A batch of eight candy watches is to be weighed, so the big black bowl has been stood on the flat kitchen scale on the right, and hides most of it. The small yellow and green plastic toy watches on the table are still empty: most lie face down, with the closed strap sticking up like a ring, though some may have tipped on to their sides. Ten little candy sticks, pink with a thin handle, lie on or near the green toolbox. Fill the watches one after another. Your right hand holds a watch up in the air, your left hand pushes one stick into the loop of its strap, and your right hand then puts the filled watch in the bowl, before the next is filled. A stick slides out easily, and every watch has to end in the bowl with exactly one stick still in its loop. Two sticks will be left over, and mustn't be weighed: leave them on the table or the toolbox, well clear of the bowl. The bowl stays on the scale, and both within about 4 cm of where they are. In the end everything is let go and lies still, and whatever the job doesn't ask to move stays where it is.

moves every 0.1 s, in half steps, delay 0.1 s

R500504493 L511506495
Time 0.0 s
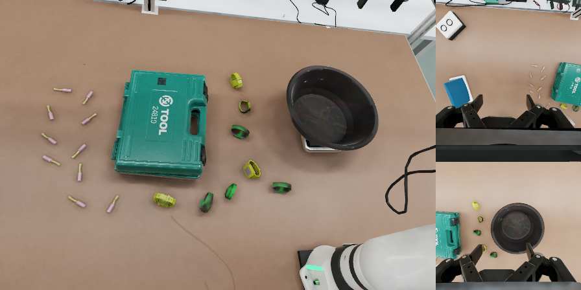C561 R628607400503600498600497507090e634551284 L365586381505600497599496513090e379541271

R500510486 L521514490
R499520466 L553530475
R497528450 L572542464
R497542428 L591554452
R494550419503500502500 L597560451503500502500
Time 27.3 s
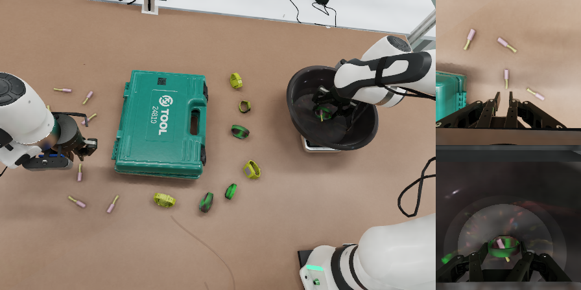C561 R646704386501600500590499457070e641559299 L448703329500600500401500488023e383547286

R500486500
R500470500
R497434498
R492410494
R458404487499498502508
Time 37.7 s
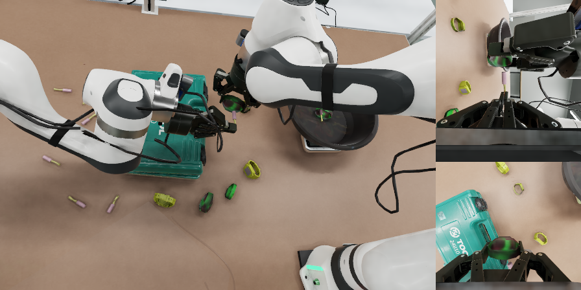C561 R551665360499600501594501465062e622549274 L551660340598520502520402500006e389617326

L499502497
L499504497
L499504497
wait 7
L500504507
L499508516
L499506531
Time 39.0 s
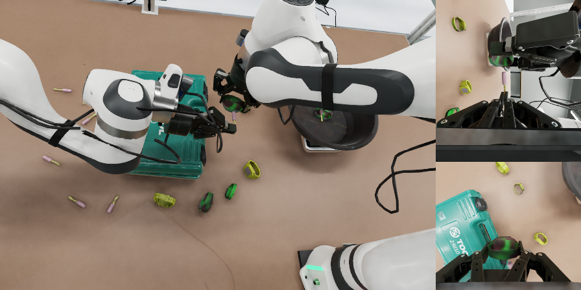C561 R551665360499600501594501465061e622549274 L551661340598521502521402500006e389617326

L500502536
L499498538
L500500533
L500502529
L501504524
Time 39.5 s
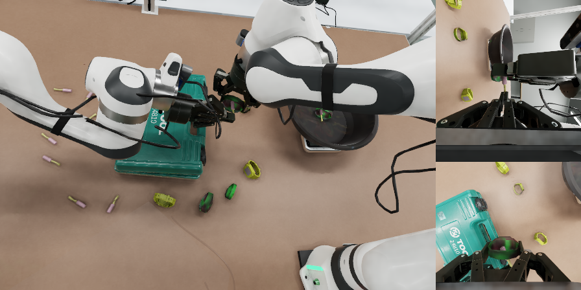C561 R551665360499600501594501465061e622549274 L551661349598521502521402500006e389614326

L502506516
L502506508
L502506504500500500517
L501506503500500500517
L502506501500500500516
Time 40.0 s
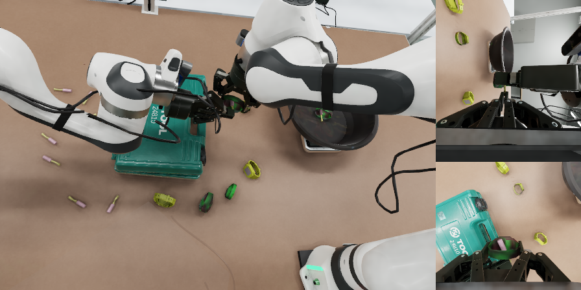C561 R551665360499600501594501465061e622549274 L551662352598521502521402500011e390613326

L502504501500500500507
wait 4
L494498494
L486496488
R511500502500502500490 L463492473
R521502504 L445490464
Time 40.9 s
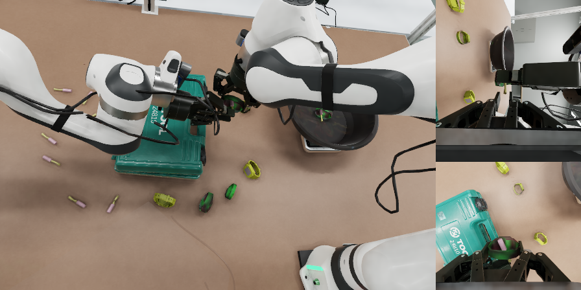C561 R551665360499600501594501465061e622549274 L549663350598521502521402500023e388613326

R553506511500504500490 L425492460502500504500
R572508514500506500490 L419496466502500508500
R599510520500508500490 L407504474504500519500
R608512521500510500490 L398508481507502526500
R617512522500512500490 L391518495507504533500
